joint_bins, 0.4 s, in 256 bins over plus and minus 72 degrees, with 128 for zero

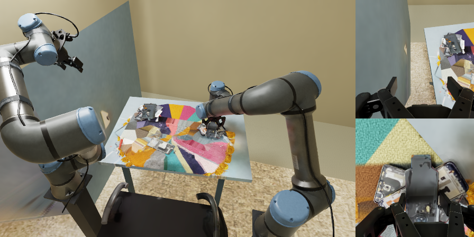R joints -49 -122 -98 -50 90 41, 557 -159 21, 0 0 -100, 0 -100 0, 63. L joints -45 -54 -110 -84 72 41, 376 542 435, 48 2 -88, -1 -100 -3, 87. Camera -461 -185 971, 73 18 -66, 23 -97 0

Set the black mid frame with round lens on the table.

129 135 128 121 128 137 155 128 128 128 128 128 128 255
